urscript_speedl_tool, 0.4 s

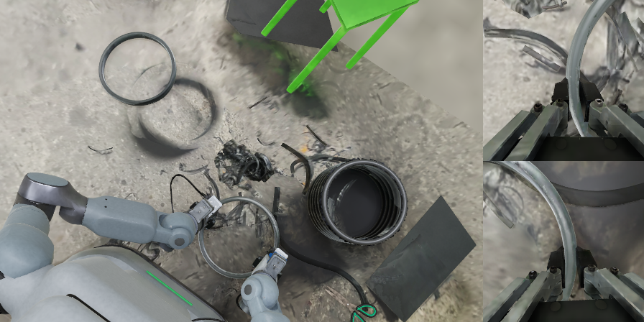R 91 1545 -101, 15 96 22, 81 0 -58, 13. L -98 1543 63, 26 94 24, 68 0 -73, 12. Camera 1563, 0 99 14, 100 0 0

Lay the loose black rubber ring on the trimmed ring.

speedl(in_tool([0.002, 0.001, -0.012, 0.00, 0.00, 0.00]), a=5) # right
rq_move(255) # right
speedl(in_tool([0.005, 0.000, -0.010, 0.00, 0.00, 0.00]), a=5) # left
rq_move(255) # left
